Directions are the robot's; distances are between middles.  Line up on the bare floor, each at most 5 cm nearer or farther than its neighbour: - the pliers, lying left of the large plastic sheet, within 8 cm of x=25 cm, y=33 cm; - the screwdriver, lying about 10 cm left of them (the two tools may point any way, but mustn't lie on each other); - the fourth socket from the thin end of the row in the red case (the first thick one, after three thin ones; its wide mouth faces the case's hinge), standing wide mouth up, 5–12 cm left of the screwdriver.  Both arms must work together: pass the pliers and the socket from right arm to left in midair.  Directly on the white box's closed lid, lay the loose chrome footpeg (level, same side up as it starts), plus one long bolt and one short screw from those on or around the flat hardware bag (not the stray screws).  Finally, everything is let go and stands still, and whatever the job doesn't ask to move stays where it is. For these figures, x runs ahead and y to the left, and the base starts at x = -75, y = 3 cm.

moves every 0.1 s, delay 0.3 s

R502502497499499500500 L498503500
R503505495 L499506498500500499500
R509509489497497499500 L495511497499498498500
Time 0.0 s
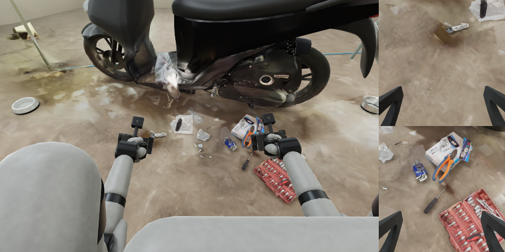C546 R582659384509568573598483504089e575605267 L444662382488568572598520498089e455605266

R511513485495495499500 L492513497499498498500
R516519478493494499492 L490518496498497498493
R519522475492494499492 L489520497498497497493
R520522473492493498500 L490520497499497497500
R520522473492493498495 L489521497499497496495
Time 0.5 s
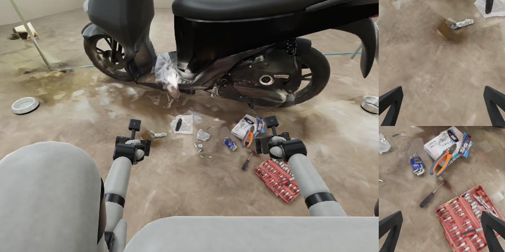C546 R587662380507571570598481510086e580604265 L440666380485570570598520501086e456605267

R520522473492493498495 L489522497498497496495
R520523474492493499500 L487523497498497496500
R514516482494495499500 L494514500500498497500
R513517481494495499494 L494514500500498497494
R515519478493494499494 L492518499499498497494
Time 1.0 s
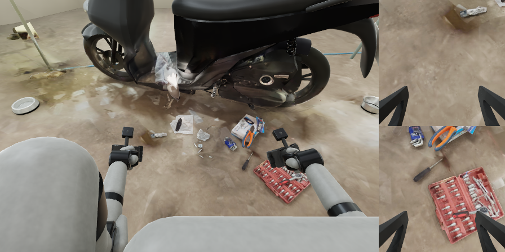C546 R598672368503580560595480523076e589601260 L431677378483573566598516508077e456603272

R520523473492493498500 L487523497498497497500
R513518479494495499500 L493514499499498498500
R511517480494494499495 L495512501499498497495
R514519478493493499495 L492516502500498497494
R521523473492492498500 L487521500499497497500
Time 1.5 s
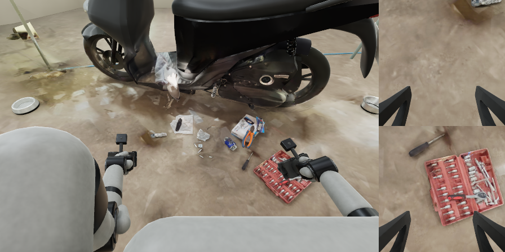C546 R607679358501586551593480532071e595598257 L424687375481576563598513514070e457599280

R515519481495495499500 L492516501
R513522480494495499494 L492523496498498498495
R513523477492494499494 L488523497498498497495
R520526472491493498500 L485526498499497497500
R513522479494495499500 L491519501
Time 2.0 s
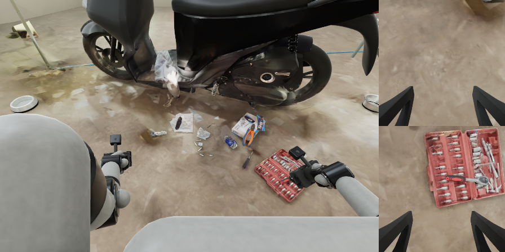C546 R611678344498590543588481543064e599591249 L417685370481577561598510519063e453590282

R512523479494495500495 L491523498499498498494
R514522478493493500495 L490525495498498497494
R512517483495495499500 L492520498498498498500
R512520482495495499500 L491522498498498498500
R504516487496496501500 L493517498
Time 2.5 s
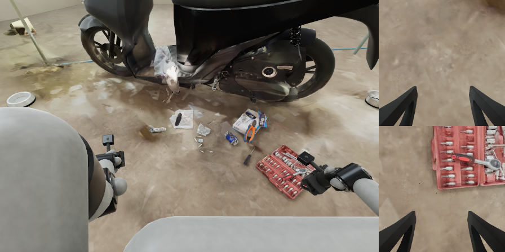C544 R626675342498595531584485553055e611583253 L415682378480578559597507524053e457586293

R513520480494495499494 L489521497499498498494
R517522477493494499494 L487523494499498497494
R510518483495495500500 L489520496498498498500
R510521481494495500500 L487522496498498498500
R504516487496496500500 L492516499
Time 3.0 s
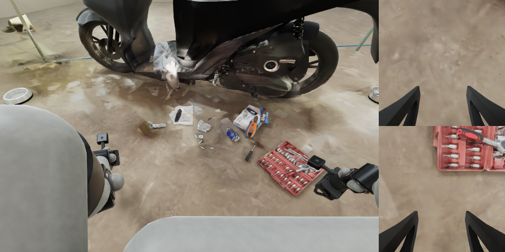C546 R630676332498597523579487560050e614581248 L407684372479580556596505528047e453588290

R512520481494495499494 L490521498499497497495
R515523476493494499494 L487523494499496497495
R511519482494495500500 L489520498498498498500
R509520482494495500500 L489522497498498498500
R504517486496495500500 L493517500499498498500
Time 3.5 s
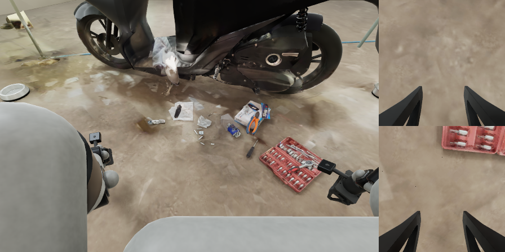C545 R637670325499599515574490567044e619572248 L402680372478582553594504533042e451585292

R509519483495496499495 L491518498499498497494
R507519482494496500495 L492518497499498497494
R507517485495496500500 L491516498
R505516486496496500500 L494515497499499498500
R503514488496496500500 L496513498
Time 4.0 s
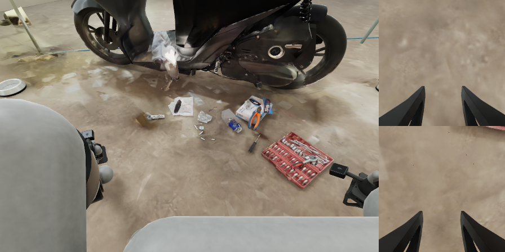C546 R641666316501600508570494571039e621563245 L395677369478584550593502536036e447582290

R503513489497497500500e500516492 L496510500500499499500
R504510491498498500500e496530479 L497509499
R501516481495498501500 L496507499500499500500
R497519479495500502500 L494507498
R499512490 L495509497499499499500
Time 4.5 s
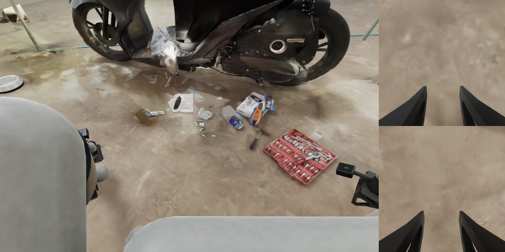C546 R643661315503600506566493575039e619559244 L392675369480585550593500537036e443582290

R500507495 L497507497
R498508494 L498504498
R496508493 L500503499
R497506494e498508496 L500502499
R497504496e498507496 L500502499
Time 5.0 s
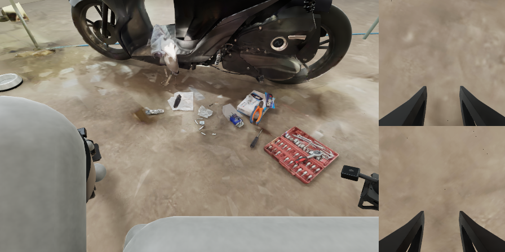C546 R647663307502600503567496574039e622566234 L394676367480585549593501537036e446583288

R496504496 L500502499
R498502499 L500502499
L500502499
L501502499
L501502499
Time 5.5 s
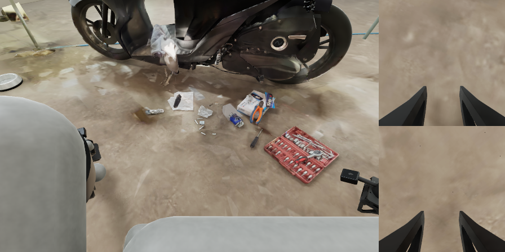C546 R647665305501600501567498574039e621567233 L394676367480585549593501537036e446583288

hold
hold
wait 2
B504502499
B509503498
B514505498
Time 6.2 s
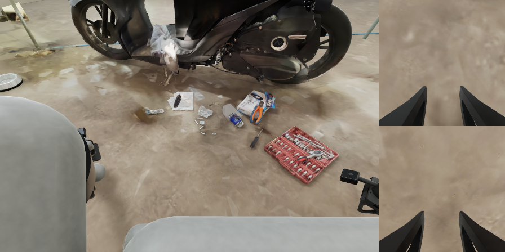C546 R647665305501600501567499574039e621567234 L394676367480585549593500538036e446583289

B517506498
B518507497
B518507496
B518507496
B518507497
B518508497
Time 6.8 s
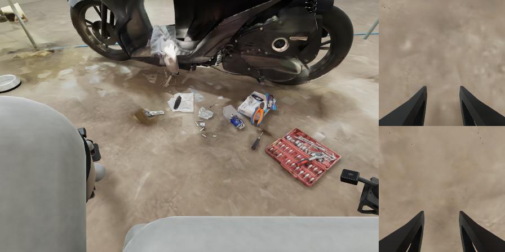C546 R646662314501600501566499575039e622564242 L393673373479585548592500539036e446579295

B518508497
B518508496
B518507496
B518507496
B518507497
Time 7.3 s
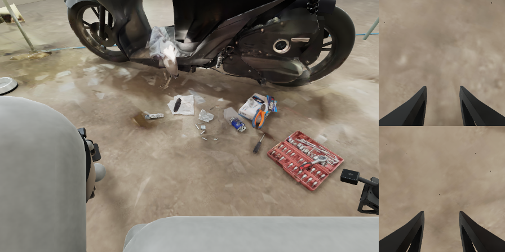C546 R646663312501600501566499575039e622565240 L393674370479585548592500539036e446580292

B518507497
B518507497
B518507496
B518507496
B518507496
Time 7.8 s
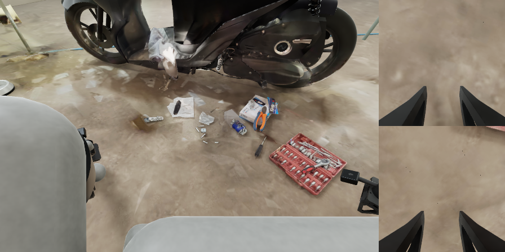C546 R646662310501600501566499575039e622564238 L393673369479585548592500539036e446579291

B518507497
B518508497
B518508497
B518508496
B518507496
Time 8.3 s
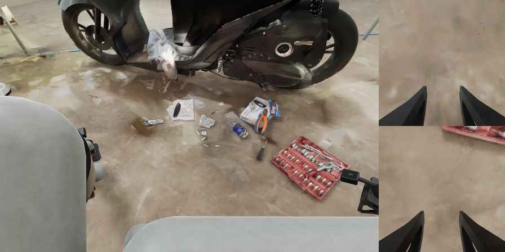C546 R644662312501600501566499575039e619565240 L391673372480585548592500538036e443580294

B518507496
B518507496
B518507497
B518507497
B518507497
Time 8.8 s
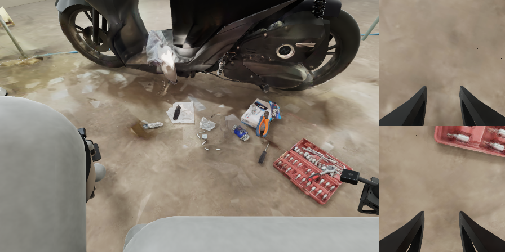C546 R646661312501600501566499575039e622564240 L393672370479585548592500539036e446579293

B518507496
B518507496
B519508496
B519508497
B519508497
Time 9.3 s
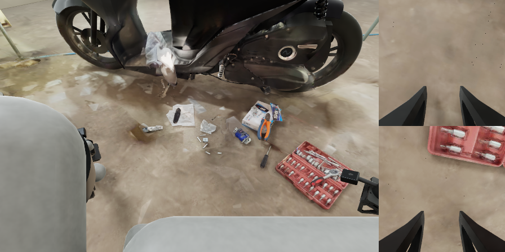C546 R645663314501600501566499575039e621565242 L393674373480585548592500538036e445581296

B518507497
B518507497
B518507496
B518507496
B518507496
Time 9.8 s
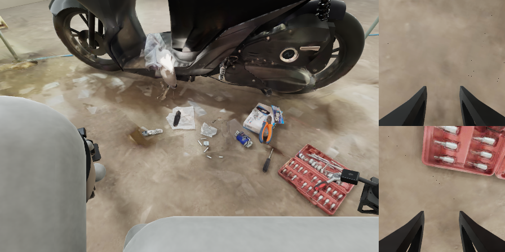C546 R646664312501600501566499575039e622566240 L393675370479585548592500539036e446582293

B518507497
B518507497
B518508497
B518508496
B518508496
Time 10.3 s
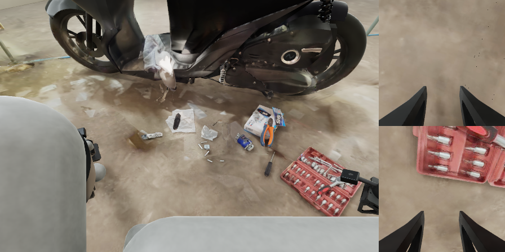C547 R644665311501600501565499576039e621567239 L391676366479585548592500540036e444583289

B518507497
B518507497
B518507497
B518507496
B518507496
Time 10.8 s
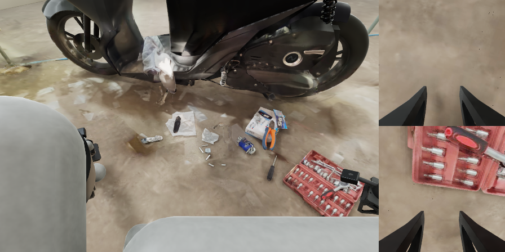C546 R644662313501600501566499576039e620565241 L391673370479585548592500539036e444580292

B518507496
B518507496
B518508497
B518508497
B518508497
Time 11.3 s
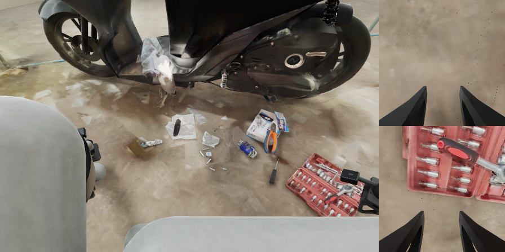C546 R647663314501600501566499576039e623565242 L394674371479585548592500539036e447581294

B518507497
B518507496
B518507496
B518507496
B518507496
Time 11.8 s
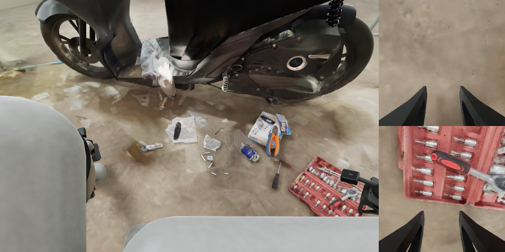C546 R646664312501600501566499575039e622566240 L393675370479585548592500539036e446582293

B518507497
B518507497
B518508497
B518508497
B518508496
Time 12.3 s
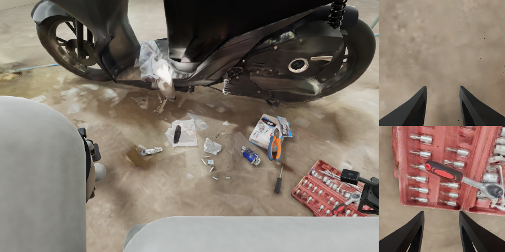C546 R648664312501600501566499575039e623566241 L395675372479585548592500539036e448582294

B518507496
B518507496
B518507497
B518507497
B518507497
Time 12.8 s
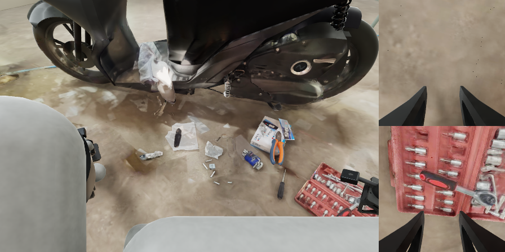C547 R644665314501600501566499575039e621567242 L391675371479585548592500539036e444582294

B518507497
B518507496
B518508496
B518508496
B518508497
